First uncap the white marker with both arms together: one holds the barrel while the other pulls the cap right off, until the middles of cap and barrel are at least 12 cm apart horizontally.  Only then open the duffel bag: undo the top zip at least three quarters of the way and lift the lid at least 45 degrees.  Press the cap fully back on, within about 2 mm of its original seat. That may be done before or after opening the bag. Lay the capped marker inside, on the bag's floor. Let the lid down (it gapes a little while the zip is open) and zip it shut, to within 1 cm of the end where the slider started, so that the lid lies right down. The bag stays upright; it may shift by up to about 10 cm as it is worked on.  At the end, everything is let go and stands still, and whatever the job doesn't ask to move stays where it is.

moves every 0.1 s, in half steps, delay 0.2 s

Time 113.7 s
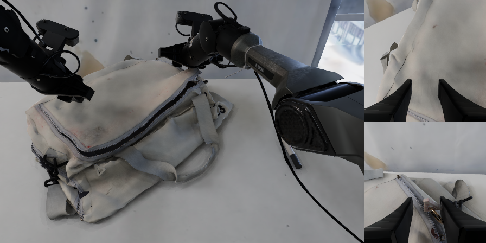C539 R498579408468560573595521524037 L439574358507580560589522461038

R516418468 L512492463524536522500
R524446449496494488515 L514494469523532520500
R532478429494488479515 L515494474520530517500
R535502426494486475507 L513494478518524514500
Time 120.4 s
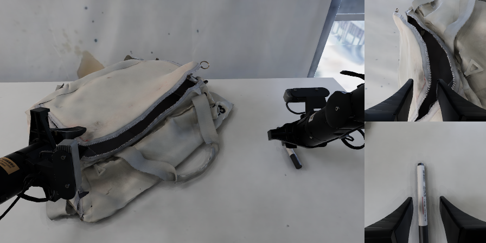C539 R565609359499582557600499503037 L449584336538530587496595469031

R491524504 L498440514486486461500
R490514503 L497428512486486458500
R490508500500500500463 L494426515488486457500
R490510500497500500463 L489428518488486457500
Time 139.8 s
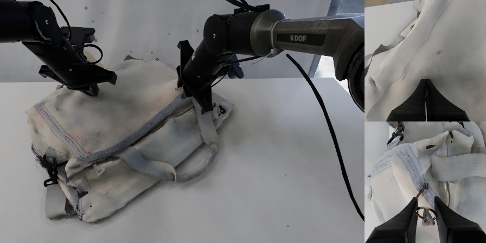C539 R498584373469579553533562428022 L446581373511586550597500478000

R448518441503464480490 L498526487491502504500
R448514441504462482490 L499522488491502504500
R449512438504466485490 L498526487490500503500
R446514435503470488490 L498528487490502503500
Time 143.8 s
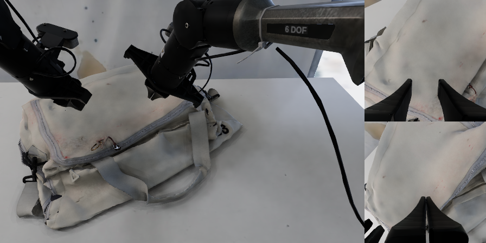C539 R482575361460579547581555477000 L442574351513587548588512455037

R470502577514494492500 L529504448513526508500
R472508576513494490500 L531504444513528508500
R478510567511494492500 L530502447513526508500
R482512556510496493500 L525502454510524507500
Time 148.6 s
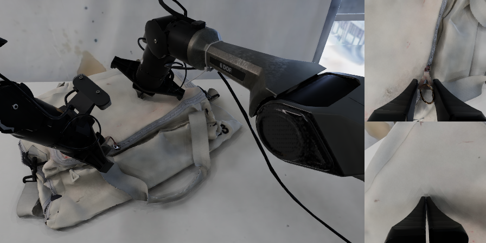C539 R473585376465580548589545489000 L458590335524582553572521434022

R496522485492500496500 L433506460495482494490
R495526484492498496500 L426496468498480494490
R498528484492500496500 L424494472496482495490
R496524485492500496500 L424488482496482498490
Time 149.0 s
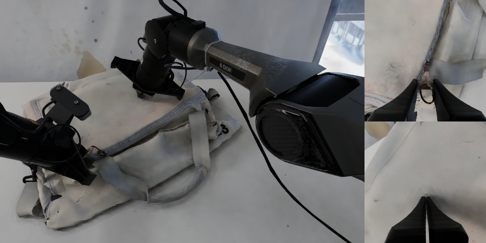C539 R473585376465580548589545489000 L449591328522582553578518440022

R496522485492500499500 L424484489497484500490
R496524485493500498500 L430480507497484502490
R497528482492498496500 L435480524497484502490
R496526485492500496500 L446482545498486504490
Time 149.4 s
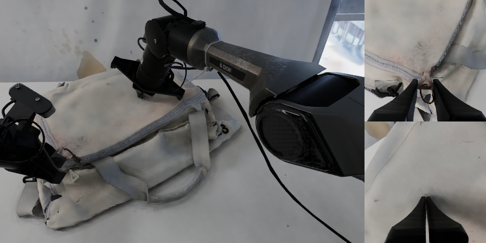C539 R473585376465580548589545489000 L437589327518581555584517448022

R496522485492500496500 L454486562498488507490
R495524484490500497500 L456492568497488510490
R498526484490500497500 L454494569498488511490
R496526485492500496500 L448488564499494516490
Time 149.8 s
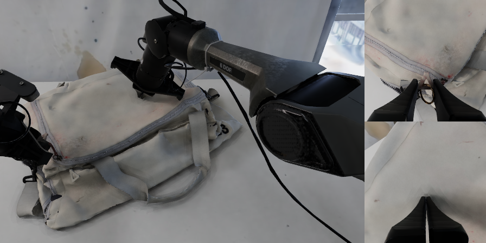C539 R473585376465580548589545489000 L429586334512582556587518455022

R496522485492500496500 L444482562499498518490
R495524484492500496500 L446476561500504520490
R498528484492500496500 L448474564500508520490
R496526485490500497500 L452474566498512521490
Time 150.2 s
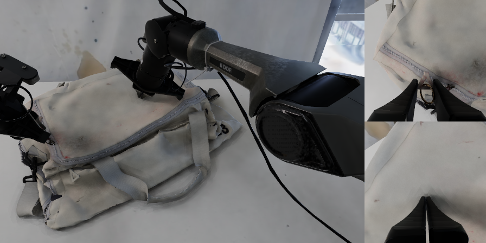C539 R473585376465580548589545489000 L422584345504582557587525457022

R496522485492500496500 L453474568498516521490
R496524485493500498500 L452472566497518522490
R498528484493500498500 L450472563497518522490
R498528484492498496500 L461482542498512517490
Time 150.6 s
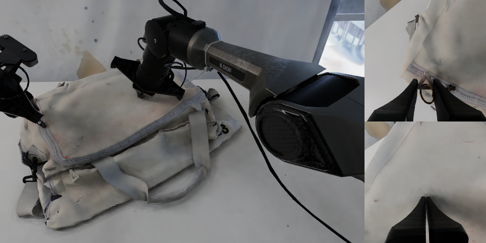C539 R473585376465580548589545489000 L416579356500582557581533451022

R496526485490498497500 L462484536498508514490
R496524485492498496500 L464486535500508513490
R496522485492500496500 L462486533500508513490
R496516488492500496500 L464486529498506511490
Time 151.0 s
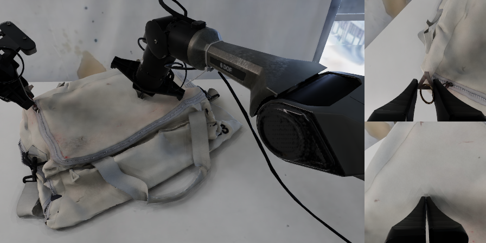C539 R473585376465580549589545489000 L411576363498582557574539445022

R493512488490500497500 L471490524498504507490
R493510488490500497500 L474492519496502505490
R493510488493500498500 L478494514
R493504488494500499500 L483492510
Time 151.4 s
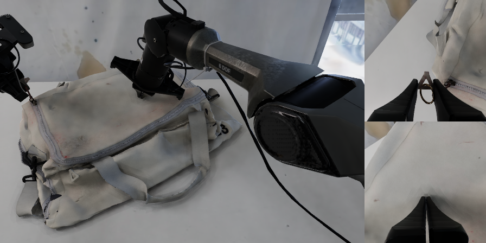C539 R473585376466581548589544489000 L408574368497582556570542442022

R494496489 L483492508
R494492489 L485492506
R493486490 L484494505
R493486490 L485494506
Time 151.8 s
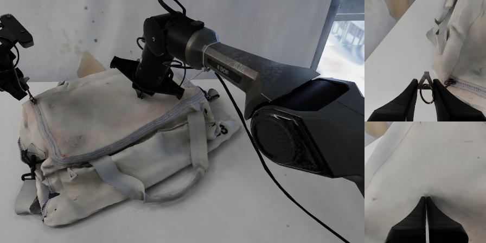C539 R473585376466582547589543488000 L407574369497583556569542441022

R493488490 L486494505
R493492490 L486494505
R491492492 L486494505
R491492492 L485494504
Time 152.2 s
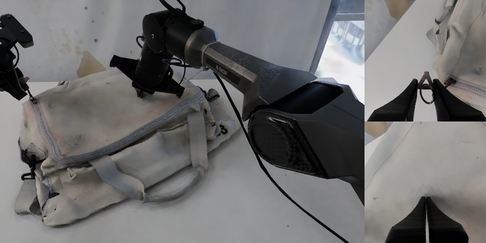C539 R473585376467582546590543488000 L407574369497583556569542441022

R491492492 L485494504
R492496493 L488494504
R492496493 L490494503
R492496493 L490494503
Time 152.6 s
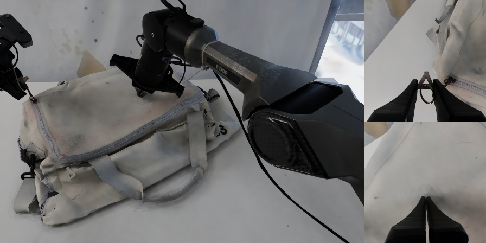C539 R473584376467582546589543488000 L406574369497583556569542441022

R492496493 L490496503
R492496493 L490496503
R492496493 L490494503
R492496493 L490494503
R491496492 L490496503
R492496493 L490496503
R492496493 L490496503
R492498493 L490496503
R491496492 L490494503502498503517
R491496492 L492496503501498502517
R492496493 L495496504501498502513
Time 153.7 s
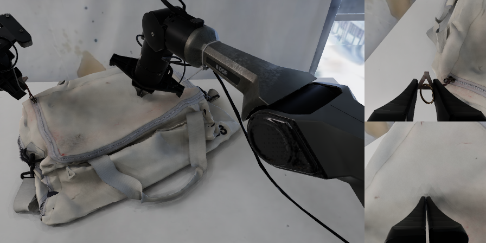C539 R473584376467582546589543488000 L406574369497583556569542441023

R492496493 L498498501
R491498492
R491498492
R492498493
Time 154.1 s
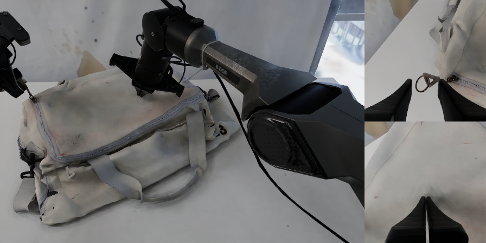C539 R473584376467582546589543488000 L405573370495582556569544442038

R494498492
R492498493
R494466489500498503538 L504474479
R496434485504498505538 L504446459
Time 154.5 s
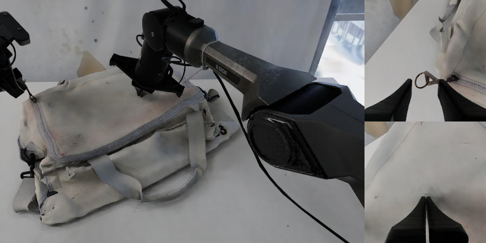C539 R473584376467582546589543488000 L405573370495583556569543442038

R512428469501500502527 L502432439
R522434453498500501507 L497434430
R524448452497500500500 L495452434
R528462447 L492460433494502499500
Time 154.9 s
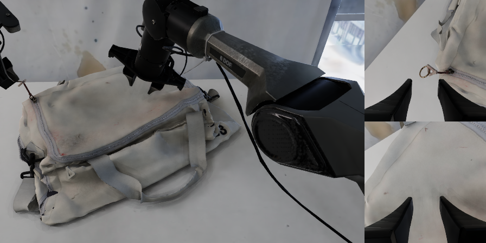C539 R475577373467582546589543488038 L405564365495581558569545443038

R532470443 L492464429494502499500
R532472443 L493466430494502499500
R522474459 L498476447496502498500
R516474465 L503492468495502496500
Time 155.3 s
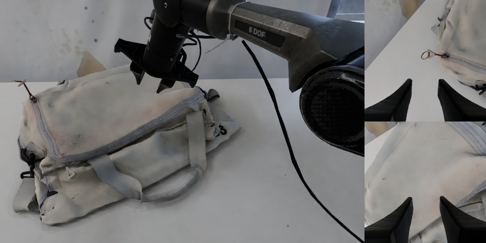C539 R481572364468584544590541486038 L403555355494581558569545444038

R516478468 L505504484495504496500
R516482468 L507510490495504496500
R512482473 L507508492
R509484478 L507508492
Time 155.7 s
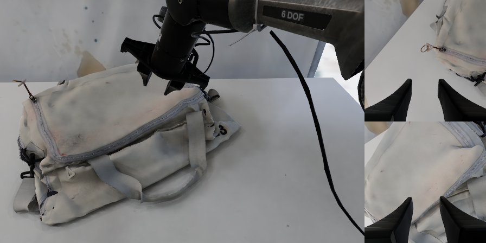C539 R485570358468584545590542487038 L402552350494582557569545443038

R507484480 L507508492
R507486482 L507508492
R507486482 L507508492
R507486482 L505506494
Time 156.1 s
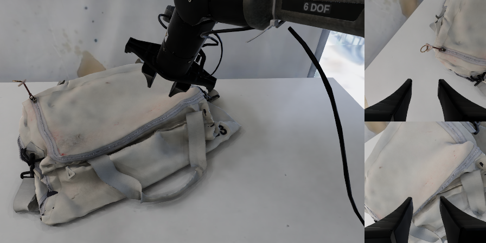C539 R488568355468583545590542487038 L402552350494582557569545443038

R504486485 L504504495
R500488490
R498490494
R496490495
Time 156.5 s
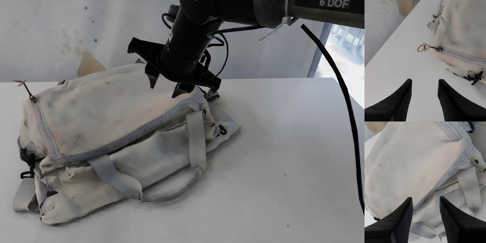C539 R489567353468583545590542487038 L403553350495583556569543442038

R498490497
R496490495
R496490495
R498490497
R496490495
R496490495
R498490497
R496492495
R498490497
R498490497
R496490495
R498490497
R498490497
R498490497
R498490497
R498490497
R496492498
R496496498
hold
